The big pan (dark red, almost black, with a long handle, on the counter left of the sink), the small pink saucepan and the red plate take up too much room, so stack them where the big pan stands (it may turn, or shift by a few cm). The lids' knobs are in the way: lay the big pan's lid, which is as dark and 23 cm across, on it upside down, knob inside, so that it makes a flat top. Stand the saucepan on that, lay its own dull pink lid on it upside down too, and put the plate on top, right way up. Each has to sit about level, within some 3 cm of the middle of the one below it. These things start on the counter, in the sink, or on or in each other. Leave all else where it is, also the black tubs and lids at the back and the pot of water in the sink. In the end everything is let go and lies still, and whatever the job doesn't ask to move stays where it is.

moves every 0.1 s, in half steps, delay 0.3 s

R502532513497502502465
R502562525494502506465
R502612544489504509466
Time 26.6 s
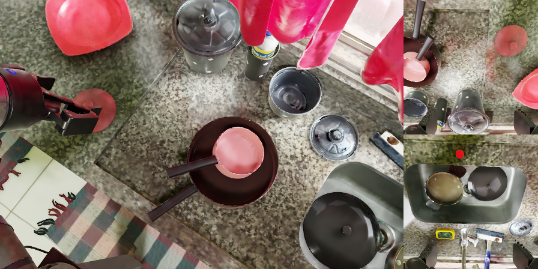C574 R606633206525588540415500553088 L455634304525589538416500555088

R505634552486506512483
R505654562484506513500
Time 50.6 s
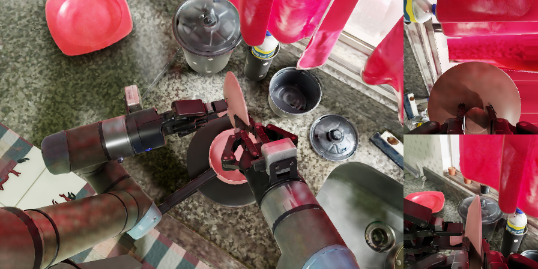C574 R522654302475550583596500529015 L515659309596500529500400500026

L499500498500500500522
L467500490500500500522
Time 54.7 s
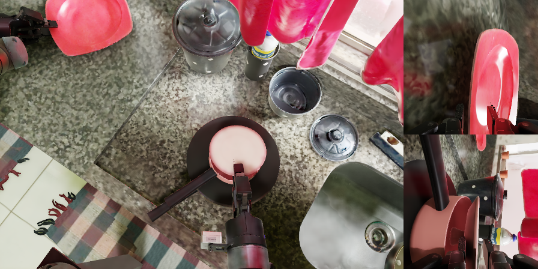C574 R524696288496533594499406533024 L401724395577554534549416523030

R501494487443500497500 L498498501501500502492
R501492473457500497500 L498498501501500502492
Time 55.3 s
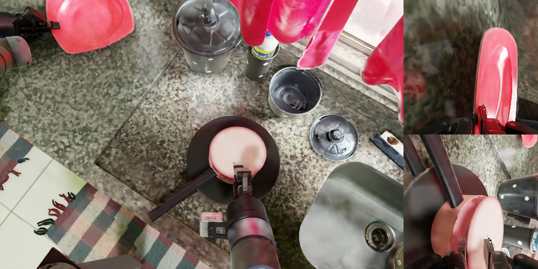C574 R524696285498570572498428570024 L402724395576554534550416522009

R549460367
R552456361
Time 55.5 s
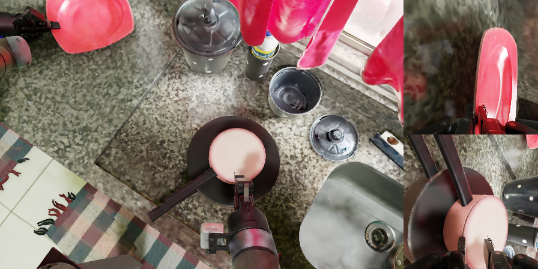C574 R525695278498571571498429571024 L402724395576554534550416522008

R545464382
R533472409
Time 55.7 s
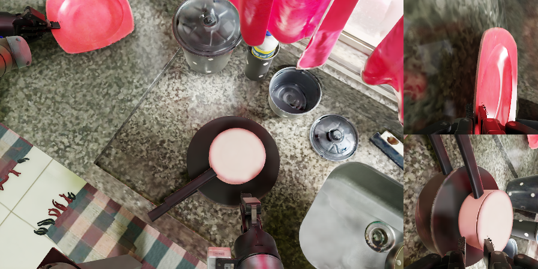C574 R528692267498571571498429571024 L402724395576555534550416522008

R516486456
R507494481
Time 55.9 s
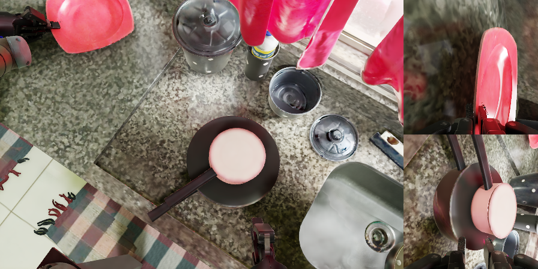C574 R533688255498571571498429571024 L402724395576555534550416522008

hold
hold
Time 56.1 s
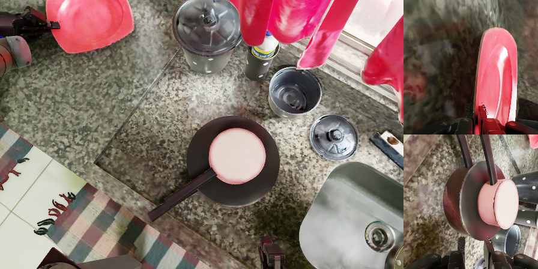C574 R536686247498570571498429570024 L402724395576555534550416522008

hold
hold
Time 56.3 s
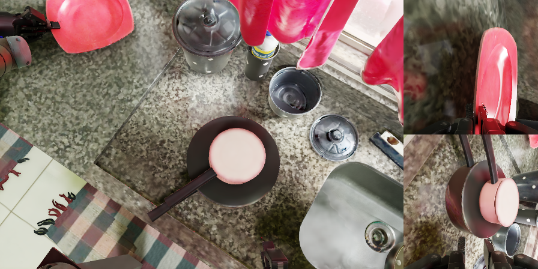C574 R536685246498571571498429570024 L402724395576555534550416522008

L499468498501500494492
L496436498503500491492
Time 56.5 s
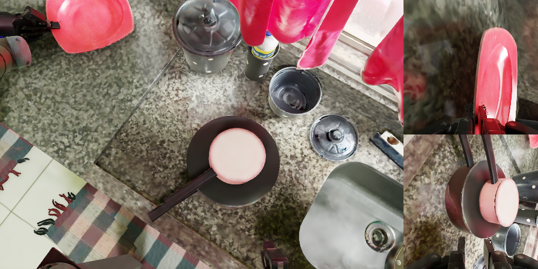C574 R536685246498570571498429570024 L402724395576555534550416522008

L513398465506502487492
L529388435507502486495
L556398396507504486500
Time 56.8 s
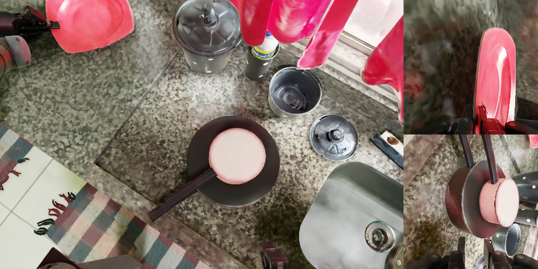C574 R536685246498571571498429571024 L402721395577553535549415522007

L567418384506504487500
L580434371505504489496
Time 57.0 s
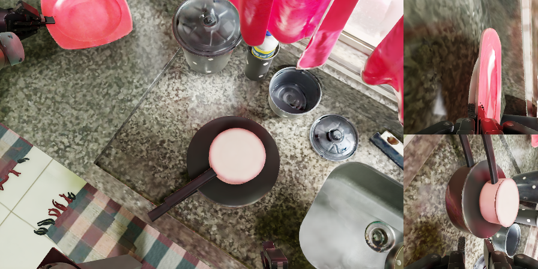C574 R536685246498571571498429571024 L403712392579550535545413521004

L583436371505504489496
L589440373505506489496
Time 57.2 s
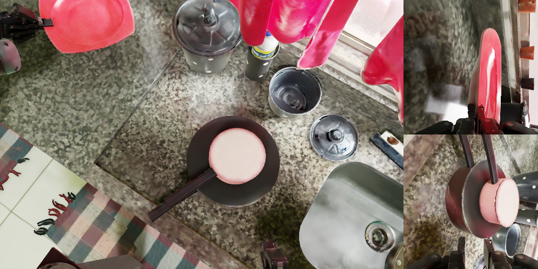C574 R536685246498571571498429571024 L408703382582545535542411518004

L592442375503506491496
L599448378504508492496
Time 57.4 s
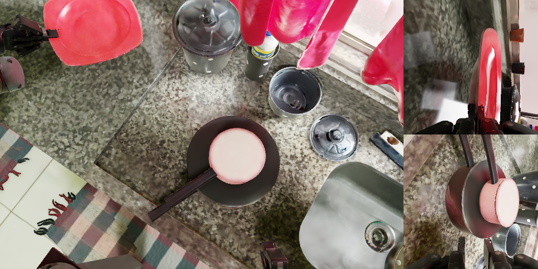C574 R536685246498571571498429571024 L415698371584542535539409517004

L606452380504508492496
L616462388506510491496
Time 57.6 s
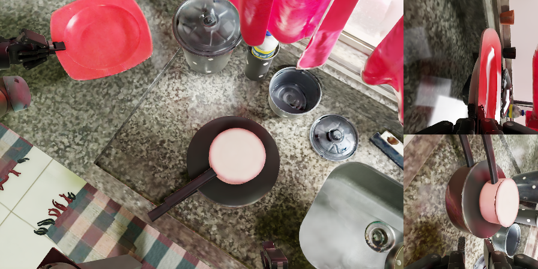C574 R536685246498571571498429571024 L423693359585539534537408515004

L623468393503510491496
L628478399503514493496
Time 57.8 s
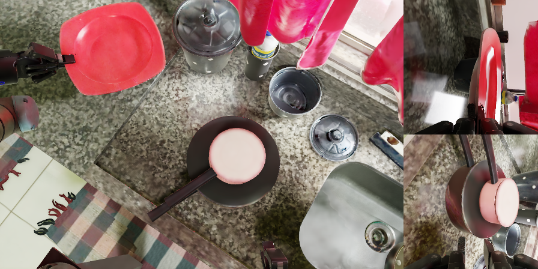C574 R536685246498571571498429571024 L432688348587537533535407513004

L632482402501518494496
L634488405501522494496
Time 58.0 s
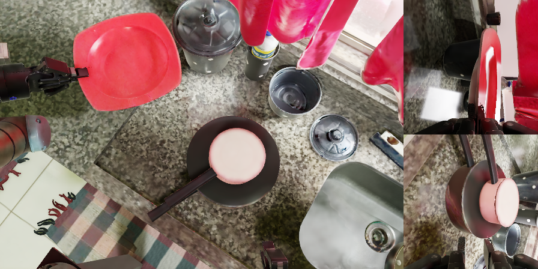C574 R536685246498571571498429571024 L442685338589534531533406510004

L637490406501524494496
L638492407499528496496
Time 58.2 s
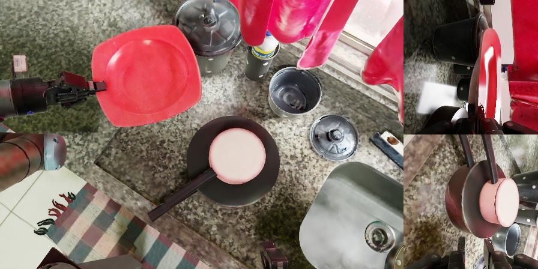C574 R536685246498571571498429571024 L454683329591532527531405508004

L639494406499530498496
L634502412499530498496
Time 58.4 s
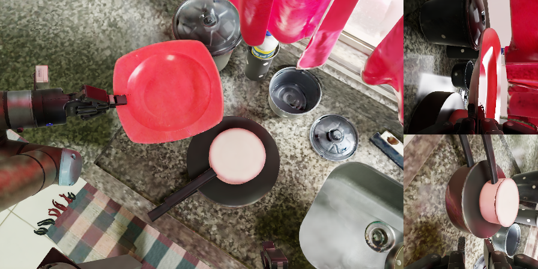C574 R536685246498571571498429571024 L466682320593531521530405506004

L625508418499530498496
L585528444499522498496
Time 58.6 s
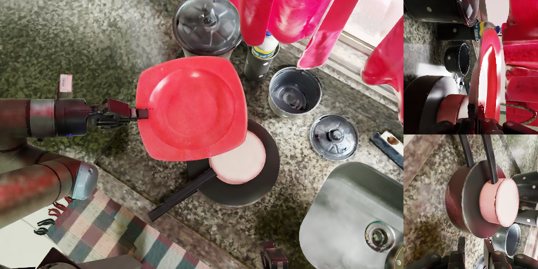C574 R536685246498571571498429571024 L475681314594530515530405504004

L550544467499514498496
L515536490
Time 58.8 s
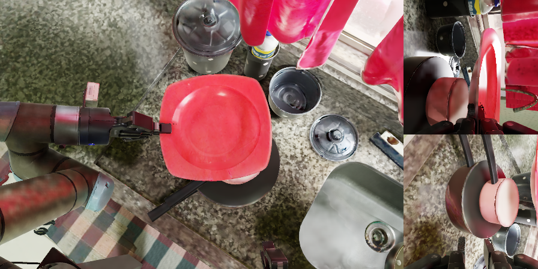C574 R536685246498571571498429571024 L490682304596529504529404501004

L507516496
hold
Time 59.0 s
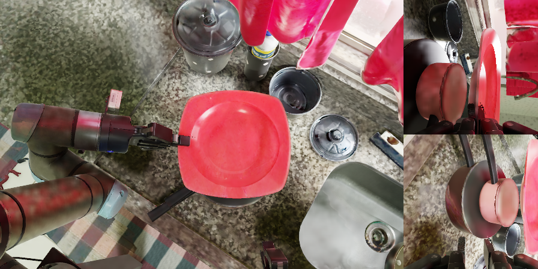C574 R536685246498571571498429571024 L498684298596529497529404499004

hold
hold
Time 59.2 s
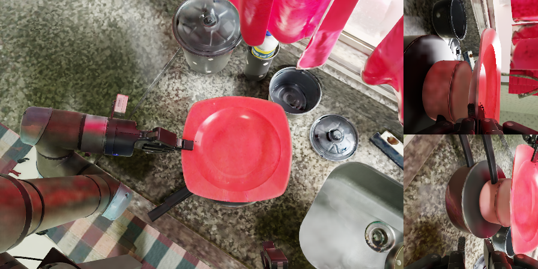C574 R536685246498571571498429571024 L499688298596529496529404499004

L506518498
L511536498
L509546499
L504536499
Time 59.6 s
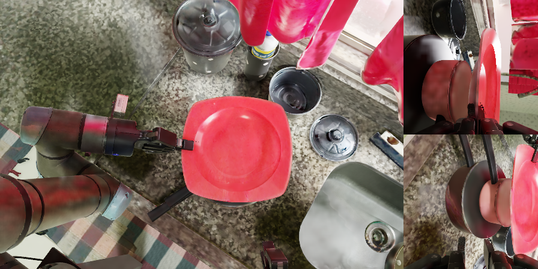C574 R536685246498571571498429571024 L499688298596529495529404499004

L501520502
L500510500
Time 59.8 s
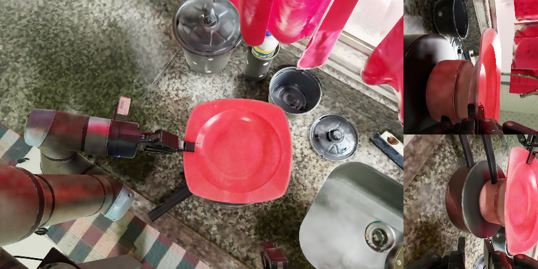C574 R536685246498571571498429571024 L500691297596528495528404499004

hold
hold
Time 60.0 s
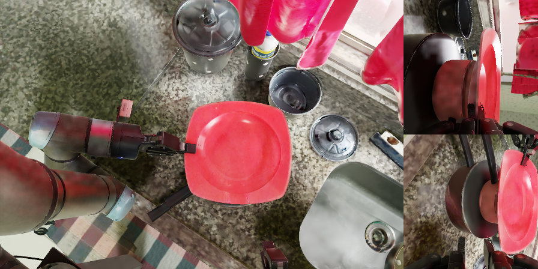C574 R536685246498571571498429571024 L500694297596529495528404499004

hold
hold
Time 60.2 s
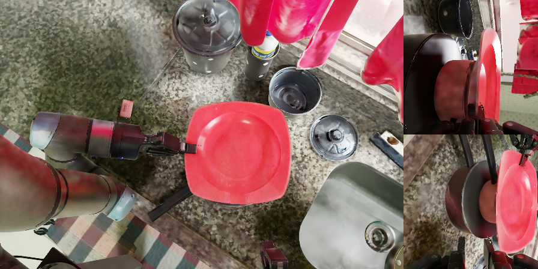C574 R536685246498571571498429571024 L501695297596528495528404499004

L500500500500500500523
L500500500500500500523
L468498502500500500523
L436496504500500500511
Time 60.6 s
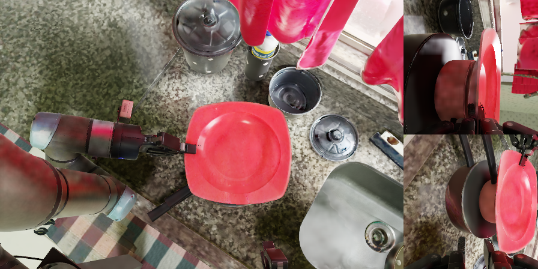C574 R536685246498571571498429571024 L501695297596528495528404499004

L417488504
L423480503
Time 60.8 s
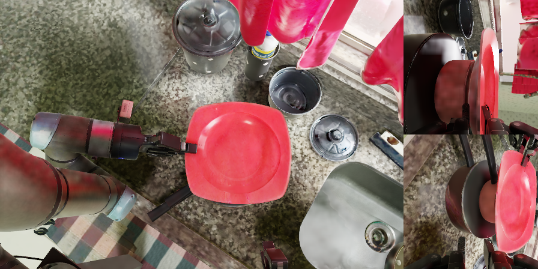C574 R536685246498571571498429571024 L500695297596529495529404499021

L453484502
L479492502
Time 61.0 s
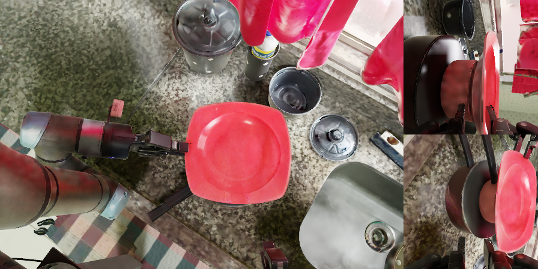C574 R536685246498571571498429571024 L494695298596529495529404499027

hold
hold
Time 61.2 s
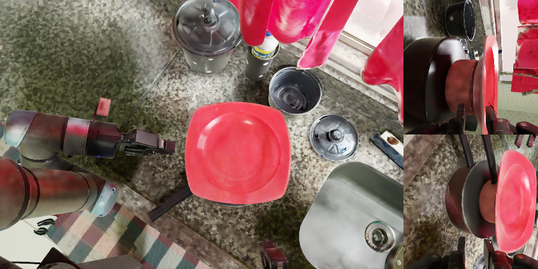C574 R536685246498571571498429571024 L487693298596529495529404499027

hold
hold
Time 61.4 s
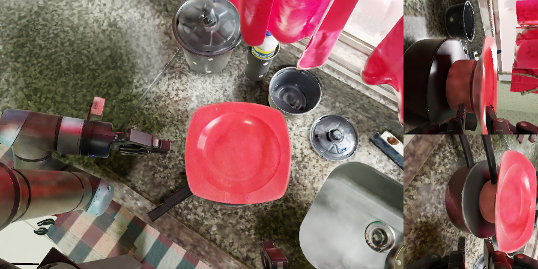C574 R536685246498571571498429571024 L486693298596529495528404499027

hold
hold
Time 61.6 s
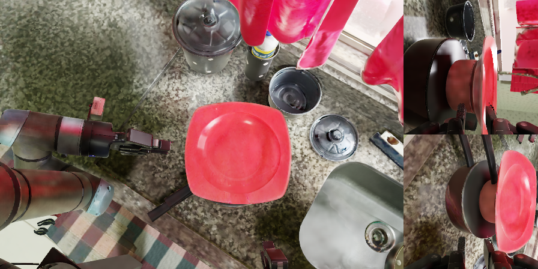C574 R536685246498571571498429571024 L486693298596529495528404499027

hold
hold
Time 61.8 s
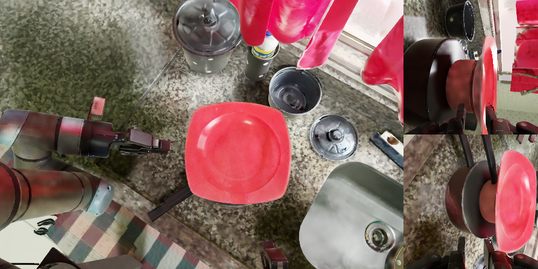C574 R536685246498571571498429571024 L486693298596528495528404499027

hold
hold
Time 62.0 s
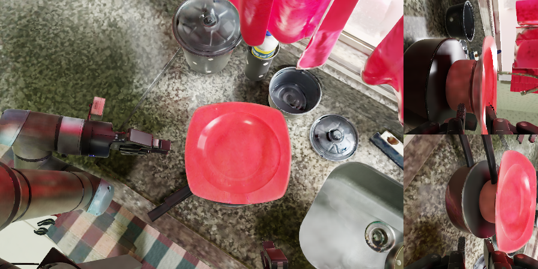C574 R536685246498571571498429571024 L486693298596528495528404499027

hold
hold
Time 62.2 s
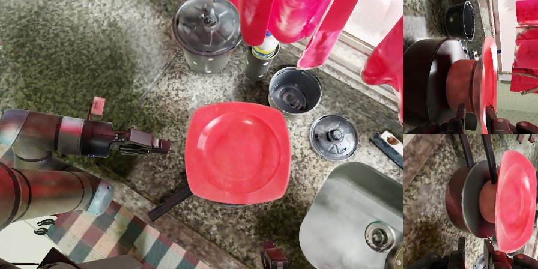C574 R536685246498571571498429571024 L486693298596528495528404499027

hold
hold
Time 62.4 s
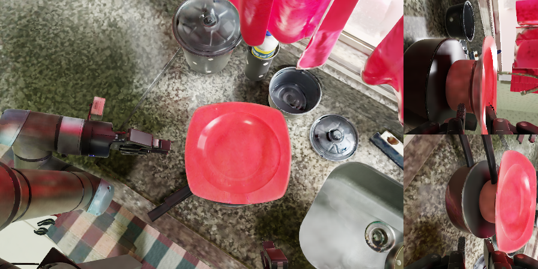C574 R536685246498571571498429571024 L486693298596528495528404499027

done
